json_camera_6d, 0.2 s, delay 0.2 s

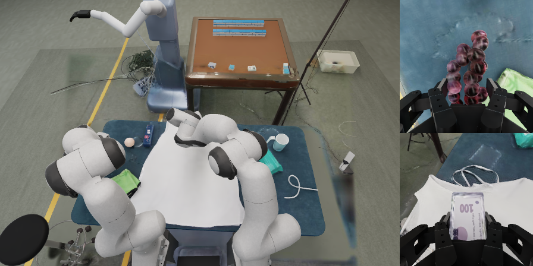R 31 -3 1329, 55 28 78, 34 79 -52, 45. L -537 164 1252, 4 55 84, 95 23 -20, 58. Camera 1212, -2 -55 -83
{"right": {"position": [0.031, -0.003, 1.329], "rotation": [0.760, -0.553, -0.341, 0.339, 0.785, -0.518], "gripper": 0.045}, "left": {"position": [-0.537, 0.164, 1.252], "rotation": [0.303, -0.805, 0.510, 0.952, 0.231, -0.201], "gripper": 0.058}}

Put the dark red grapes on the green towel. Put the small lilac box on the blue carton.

{"right": {"position": [-0.043, -0.008, 1.332], "rotation": [0.647, -0.725, -0.234, 0.581, 0.668, -0.465], "gripper": 0.005}, "left": {"position": [-0.505, 0.196, 1.218], "rotation": [0.294, -0.802, 0.521, 0.955, 0.231, -0.183], "gripper": 0.018}}
